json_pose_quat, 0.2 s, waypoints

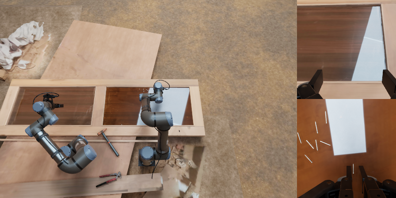R 597 -466 37, 0 0 -100, -38 -92 0, 13. L 367 419 392, 46 0 -89, -1 -100 0, 87. Camera -373 -358 1977, 45 -1 -89, 0 -100 1
{"right": {"position": [0.597, -0.466, 0.037], "rotation": [0.001, -0.981, 0.196, 0.001], "gripper": 0.013}, "left": {"position": [0.367, 0.419, 0.392], "rotation": [0.000, 0.972, -0.003, 0.235], "gripper": 0.087}}

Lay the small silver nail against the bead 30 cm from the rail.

{"right": {"position": [0.596, -0.466, 0.030], "gripper": 0.008}}
